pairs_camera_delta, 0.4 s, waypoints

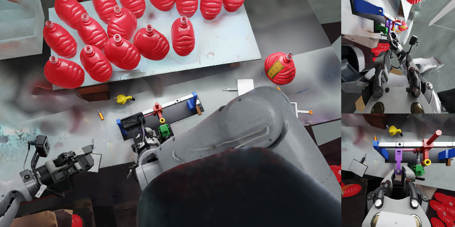R -91 74 923, -25 -35 90, 93 -35 12, 17. L -237 116 787, 77 -40 50, 17 -62 -76, 36. Camera 1042, 0 -32 -95

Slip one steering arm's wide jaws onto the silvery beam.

R: position x=+0 y=+0 z=+0 rotation rx=+0.1 ry=+0.0 rz=+0.0 grip=-17 | L: position x=-25 y=+2 z=+0 rotation rx=+0.0 ry=+0.0 rz=-0.1 grip=+1
